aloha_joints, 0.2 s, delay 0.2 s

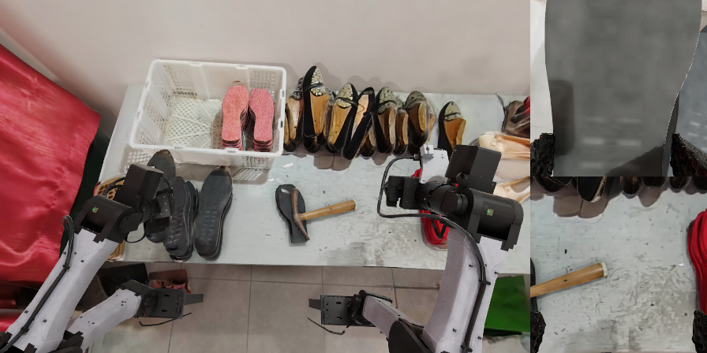R joints -13 77 99 -83 -6 -12, 279 -358 301, 48 -1 -88, -1 -100 0, 94. L joints -19 68 68 -68 -13 -30, 253 262 194, 41 9 -91, 22 -98 0, 71. Camera 39 -24 916, 38 0 -92, 4 -100 1
[-0.335, 1.184, 1.184, -1.189, -0.224, -0.522, 0.75, -0.235, 1.344, 1.721, -1.452, -0.101, -0.204, 1.00]

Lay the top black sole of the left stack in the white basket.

[-0.351, 1.157, 1.230, -1.218, -0.254, -0.510, 0.69, -0.235, 1.344, 1.721, -1.452, -0.101, -0.204, 1.00]
